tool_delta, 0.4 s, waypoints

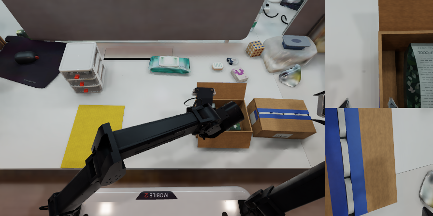R 559 551 324, -31 81 49, 11 -49 87, 88. L 137 591 324, 1 74 68, 100 0 -1, 26. Camera 704, 0 86 50, 100 -1 0

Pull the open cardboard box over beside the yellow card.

R488502500505497494500 L498505506501499500501
